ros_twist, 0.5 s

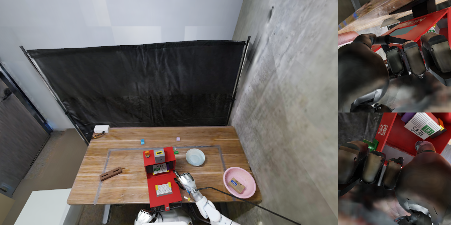R 409 -84 212, 59 62 -52, -63 -5 -78, 37, tips 2 -134 244, 2 -182 245, 13 -140 144, 30 -147 140, 45 -146 122. L 223 47 73, 53 -66 -53, 72 3 69, 13, tips -36 147 235, -37 168 234, -17 145 148, 0 151 137, 18 158 128. Camera -85 -9 1340, 71 -4 -71, -5 -100 1

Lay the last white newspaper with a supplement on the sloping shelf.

right_twist: {linear: {x: 0.073, y: -0.098, z: 0.060}, angular: {x: 0.32, y: -0.05, z: 0.23}}
right_gripper: {position: 0.036}
right_thumb: {thumb_x: 0.000, thumb_y: 0.000, thumb_z: 0.000}
right_index: {index_x: 0.000, index_y: 0.000, index_z: 0.000}
right_middle: {middle_x: 0.000, middle_y: 0.000, middle_z: 0.000}
right_ring: {ring_x: 0.000, ring_y: 0.000, ring_z: 0.000}
right_little: {little_x: 0.000, little_y: 0.000, little_z: 0.000}
left_twist: {linear: {x: 0.025, y: 0.003, z: 0.130}, angular: {x: -0.05, y: 0.30, z: 0.00}}
left_gripper: {position: 0.000}
left_thumb: {thumb_x: 0.000, thumb_y: 0.000, thumb_z: 0.000}
left_index: {index_x: 0.000, index_y: 0.000, index_z: 0.000}
left_middle: {middle_x: 0.000, middle_y: 0.000, middle_z: 0.000}
left_ring: {ring_x: 0.000, ring_y: 0.000, ring_z: 0.000}
left_little: {little_x: 0.000, little_y: 0.000, little_z: 0.000}
